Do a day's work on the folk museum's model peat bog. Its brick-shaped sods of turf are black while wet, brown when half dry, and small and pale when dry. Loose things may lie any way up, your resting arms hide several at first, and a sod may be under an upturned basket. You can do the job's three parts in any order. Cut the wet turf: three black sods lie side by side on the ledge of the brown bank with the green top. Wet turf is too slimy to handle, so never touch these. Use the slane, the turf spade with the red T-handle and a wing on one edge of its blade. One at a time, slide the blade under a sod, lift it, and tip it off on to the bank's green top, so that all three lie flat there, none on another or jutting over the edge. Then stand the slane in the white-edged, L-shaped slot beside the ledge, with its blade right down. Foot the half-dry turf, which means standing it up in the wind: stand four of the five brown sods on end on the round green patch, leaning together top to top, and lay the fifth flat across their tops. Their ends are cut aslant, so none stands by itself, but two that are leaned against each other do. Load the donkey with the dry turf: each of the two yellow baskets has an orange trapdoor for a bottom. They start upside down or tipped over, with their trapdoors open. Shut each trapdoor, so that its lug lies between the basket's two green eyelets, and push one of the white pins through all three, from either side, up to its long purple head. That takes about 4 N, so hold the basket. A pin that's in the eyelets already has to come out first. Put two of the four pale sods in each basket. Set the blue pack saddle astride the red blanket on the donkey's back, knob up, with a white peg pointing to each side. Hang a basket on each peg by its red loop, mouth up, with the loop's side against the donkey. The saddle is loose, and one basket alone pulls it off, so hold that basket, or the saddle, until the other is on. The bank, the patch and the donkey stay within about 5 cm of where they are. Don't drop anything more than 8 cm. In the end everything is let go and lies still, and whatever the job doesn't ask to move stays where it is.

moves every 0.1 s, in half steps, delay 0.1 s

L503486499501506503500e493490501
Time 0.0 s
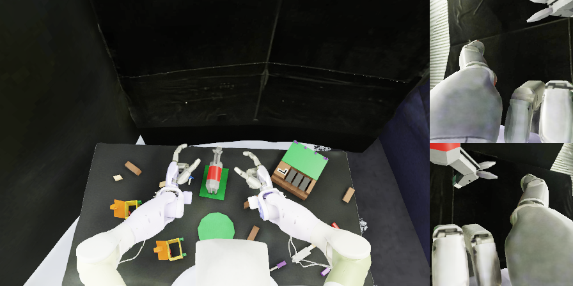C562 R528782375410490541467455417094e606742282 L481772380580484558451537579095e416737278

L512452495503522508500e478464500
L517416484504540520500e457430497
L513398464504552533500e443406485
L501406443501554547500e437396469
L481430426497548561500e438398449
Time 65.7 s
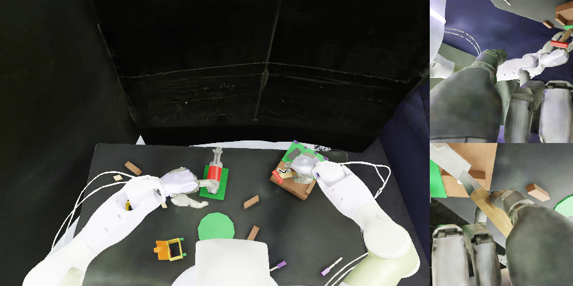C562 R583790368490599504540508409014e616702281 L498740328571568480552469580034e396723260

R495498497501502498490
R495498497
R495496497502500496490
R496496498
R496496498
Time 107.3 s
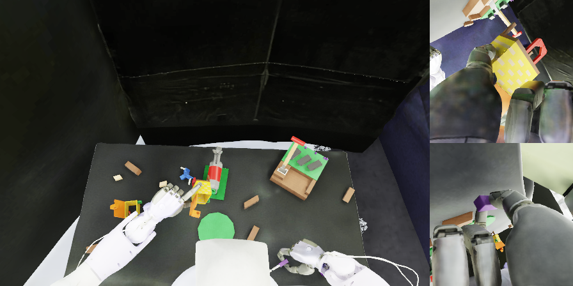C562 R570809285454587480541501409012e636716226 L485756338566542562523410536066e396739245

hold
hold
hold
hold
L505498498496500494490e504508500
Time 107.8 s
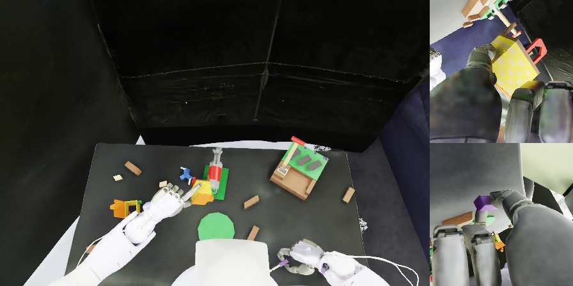C562 R570809285454587480541501409012e636716226 L485755338566541563523409535066e396739245

L521500494488498479490e516534495
L536502491477496460490e533564483
L537504489468492447490e547584467
L521508490462486437490e559590449
L498516495460480436490e565586432
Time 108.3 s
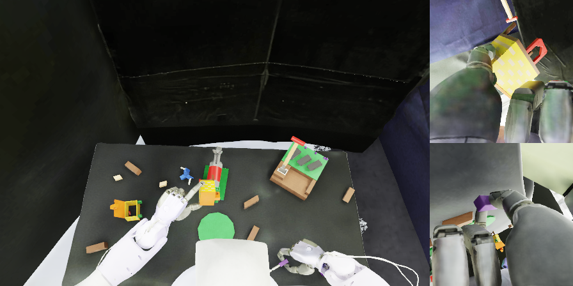C562 R570809285454587480541501409012e636716226 L490755336574529560491415552066e403751240

L479524497464478442490e565570427
L472528498471480455490e554550435
L479520497480488472490e535528457
L492508498492496489490e513510482
hold
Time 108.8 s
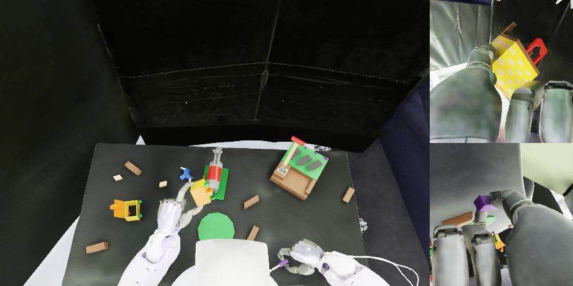C562 R570809285454587480541501409012e636716226 L486760336574515566453442566066e416766225

hold
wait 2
R499498502e500500500
R493492510498504504491e500498509
R482488522496508507491e501498521
R470484530495510511491e500500531
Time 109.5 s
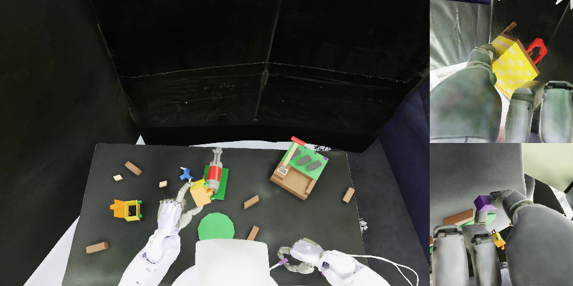C562 R569808287452586481539501408012e636716228 L486760336574515566453442566066e416766225

R457478537491512513491e501502538
R445476540487514518491e499508544
R433474541484518523491e497514547
R422470542482520527491e493522550
R409466540478520531491e491532549
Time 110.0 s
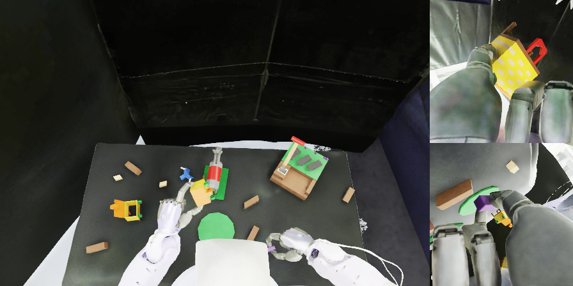C562 R555801297435574480525497403012e636719238 L486760336574515566453442566066e416766225

R402464536472522535491e487544545
R400468527464524536491e484552537
R402466523461524539491e481558531
R409462522457524541491e479564521
R419462520455526542491e475566510
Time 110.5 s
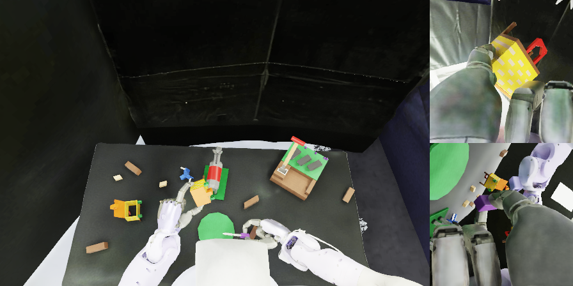C562 R530790307411541481508473404012e632730248 L486760336574515566453442566066e416766225

R429464517455524542491e476566499
R444466515456522539491e475562492
R457470515456520536491e477556484
R471474515459518533491e477550480
R480480513465516530491e479542479
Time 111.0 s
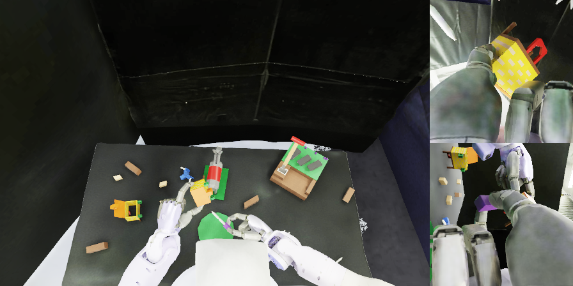C562 R515781313400500494505438421012e626746247 L486760336574515566453442566066e416766225

R487486509471514523491e483534480
R492490507478510518491e488524483
R497494505488504512491e492514489
Re497506496
hold
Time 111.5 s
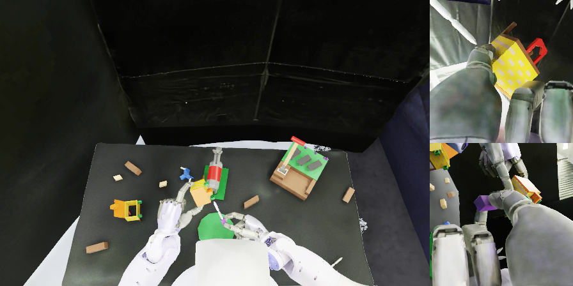C562 R513778315402483504510425434012e622753243 L486760336574515566453442566066e416766225

hold
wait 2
R496498503502500501491
R495496506503502504491
R496494507502502505491
R496494507502500505491
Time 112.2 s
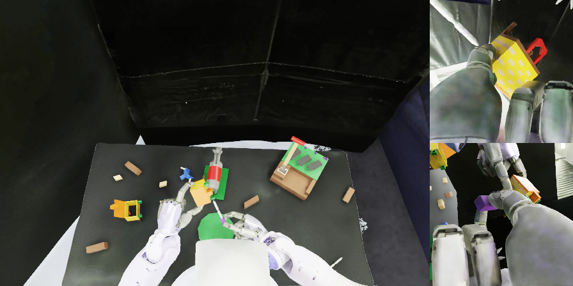C562 R512777316402481505511426434012e621754244 L486760336574515566453442566066e416766225

R493488510
R491482513
R490482515
R490482515
R492482516
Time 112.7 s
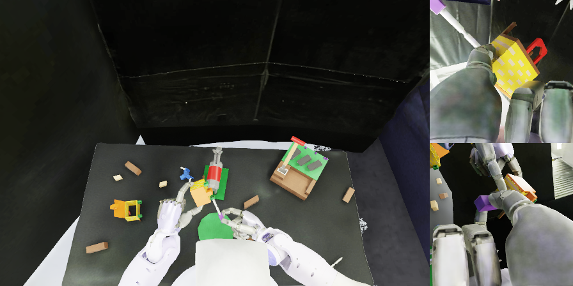C562 R510774319402479504513427433012e620755245 L486760336574515566452442566066e416766225

R492482516
R490482515
R490482515
R490482515
R492482516
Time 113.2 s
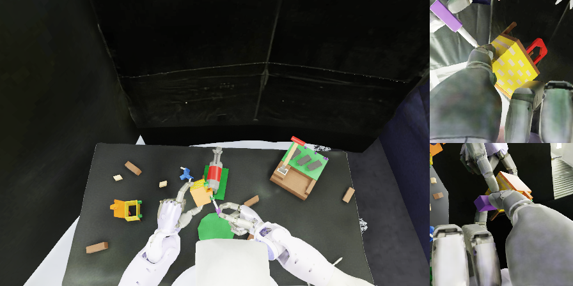C562 R508769323402479504513427433012e618757248 L486760336574515566452442566066e416766225

R492482516
R490482515
R490482515
R492480516
R490482515
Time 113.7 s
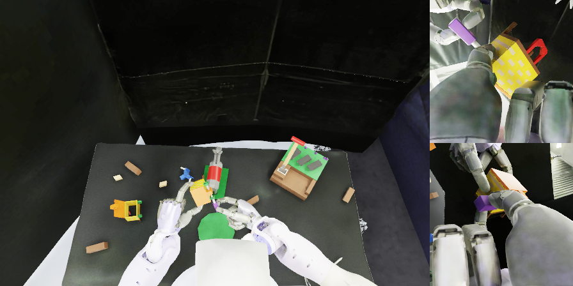C562 R505765326402479504513427433012e616758252 L486760336574515566452442566066e416766225

R490482515
R490482515
R491482513
R496490507
R502496501 L504502497
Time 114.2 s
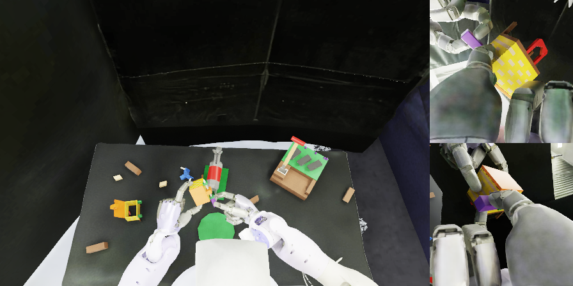C562 R503761330402480504513426434012e614759255 L485760336573514567451442565066e416766225

R503500499 L504504497
R504502497 L504504497
R504502497 L504502497
hold
hold
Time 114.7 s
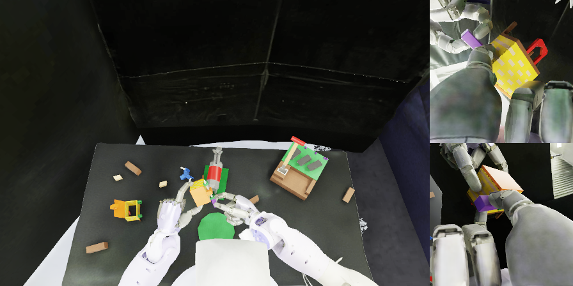C562 R504762329402479504513426433012e614759254 L485760336573515566452442566066e416766225

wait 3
R502500501502502501521
R500500500502502501521
R500500500500500500515
L496498503
hold
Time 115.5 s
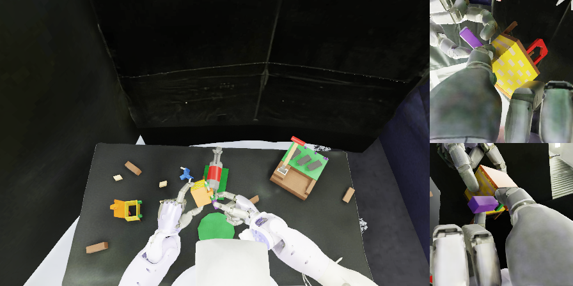C562 R504761329402479505513427433028e614759254 L486760336574515566453442566066e416766225

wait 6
R505500503505502498500e502500496
R522500511519506494500e507498490
R539500517536510486500e514494480
R550500516546512478500e519490474
R553498510553512475500e521488470
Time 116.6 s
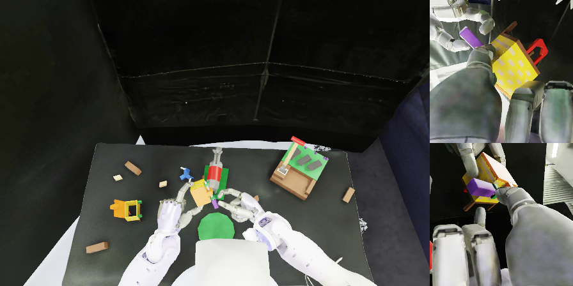C562 R510761332401486507503441419028e616758251 L486760336574515566453442566066e416766225

R548496501554508475500e520486472
R538498494548502475500e519486476
R529502492537500478500e514488480
R517502493522500486500e509492487
R506502496509500495500e503498495
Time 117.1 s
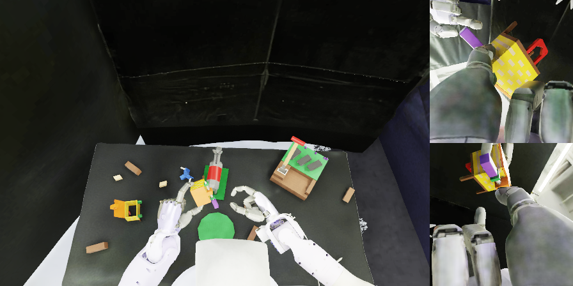C562 R520761331400504508491480402028e620755245 L486760336574515566453442566066e416766225

hold
hold
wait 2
R499502502501502498500e499502502
R496512509507504495500e492510503
R490526515516506490500e481520506
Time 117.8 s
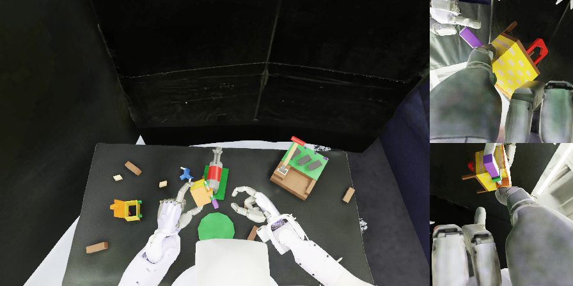C562 R520762332401506510490484402028e620755245 L486760336574515566453442566066e416766225

R482536518524510487500e473528509
R473540518530512484500e466534510
R464542514534510481500e459538511
R454540507536506482500e454538511
R445536498537504483500e454536513
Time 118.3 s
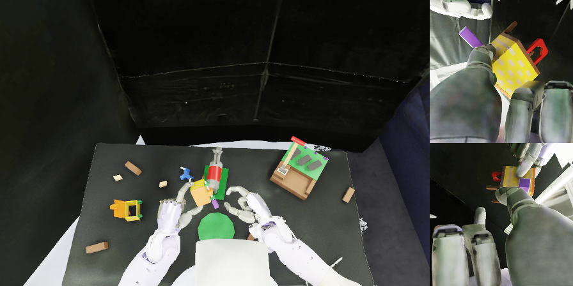C562 R514772336404517521481512403028e612763247 L486760336574515566453442566066e416766225

R441532489537502483500e454532513
R441526484537498485500e457528510
R444518482530496488500e462522510
R455512482524496492500e471516508
R473506487516498495500e482510505
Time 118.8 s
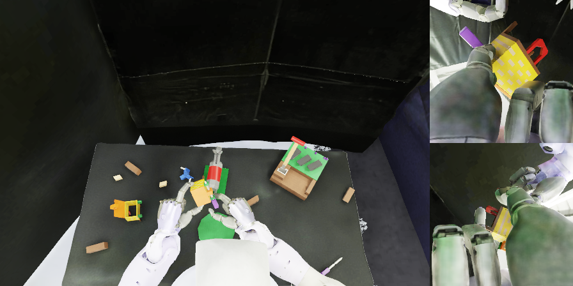C562 R499780332406522526486544412028e601770250 L486760336574515566453442566066e416766225

R491500496e493504501
hold
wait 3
L500500500498500499490e501500498
L496502500495500493490e500500496
L493504501489500486490e501500494
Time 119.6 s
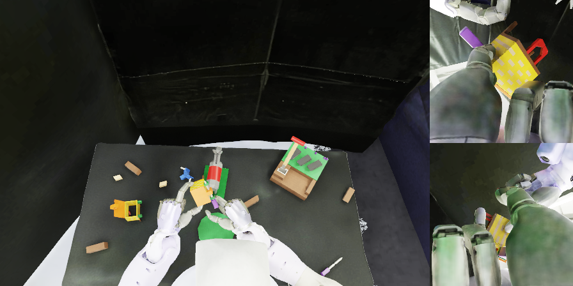C562 R497780331406523527487549414028e600771250 L485760336574515566452443567066e416766225

L491506500483500480490e502500492
L489506499478500476490e502500487
L487508500475500470490e503500486
L487512498473502464490e503500486
L487514496470504461490e502500483
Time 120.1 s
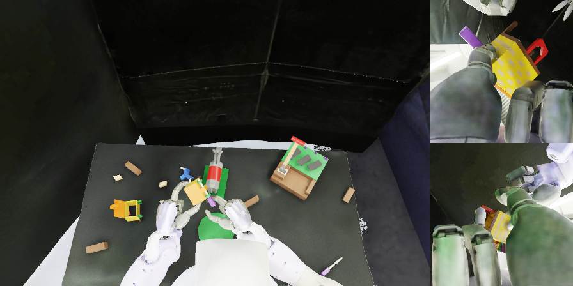C562 R497780331406523527487549414028e600771250 L482762336577509564441469575066e416766222

L489512495469504458490e503500481
L491512491467504457490e503500479
L494512490467506455490e503498479
L495512488467506453490e503498481
L498508486470506452490e503498479
